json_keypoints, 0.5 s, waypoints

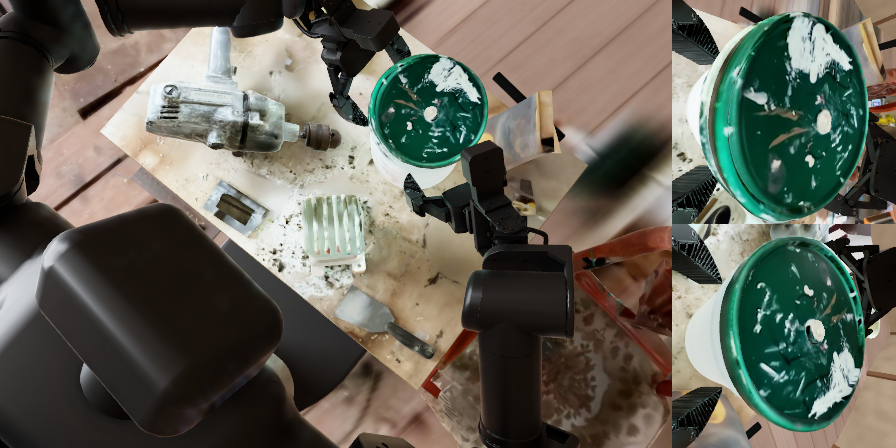R 437 -93 179, 37 60 -71, 86 -52 1, 105. L 473 39 177, 1 -69 -72, -100 0 -1, 105. Camera 160 -88 1017, 10 8 -99, 62 -78 0
{"right": {"points": [392.8, -164.4, 264.5, 383.3, -60.4, 178.4, 490.5, -125.1, 179.4]}, "left": {"points": [472.3, 121.7, 263.6, 410.4, 38.8, 176.4, 535.6, 38.8, 177.4]}}

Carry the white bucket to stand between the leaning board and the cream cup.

{"right": {"points": [436.6, -104.6, 275.9, 425.4, 2.2, 193.6, 534.8, -58.6, 195.0]}, "left": {"points": [503.9, 156.6, 275.1, 439.9, 71.6, 191.5, 565.1, 67.7, 193.4]}}
